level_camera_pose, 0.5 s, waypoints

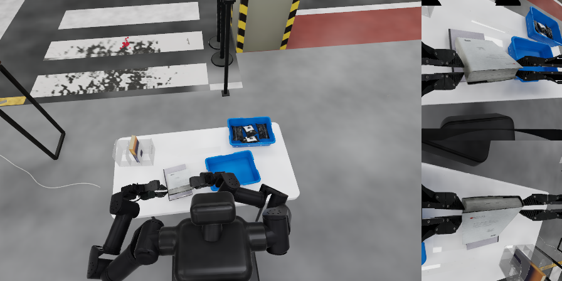R -117 1284 540, -51 84 19, -16 -30 94, 13. L -291 1276 494, 44 83 34, 20 28 -94, 11. Camera 1443, -2 84 55, 100 2 0
R471821385449584519484470594013 L427819373544583534520528406011

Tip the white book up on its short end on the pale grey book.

R467809387443581487482503598012 L427809380561578509519496402011
